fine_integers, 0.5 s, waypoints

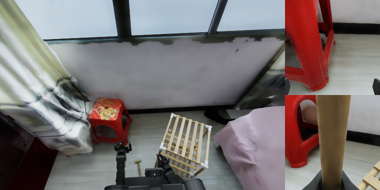R 323 -81 369, 93 35 -13, 35 -94 0, 17. L 438 218 384, 92 -3 -39, -1 -100 4, 99. Camera -62 58 1528, 69 -2 -73, -5 -100 -1
32285,-8121,36882,-21598,-3904,-18956,1744,43825,21758,38402,25858,172,17146,9893

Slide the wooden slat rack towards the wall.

39457,-6265,37886,-21510,-3735,-19297,0,43825,21758,38402,25858,172,17146,9893
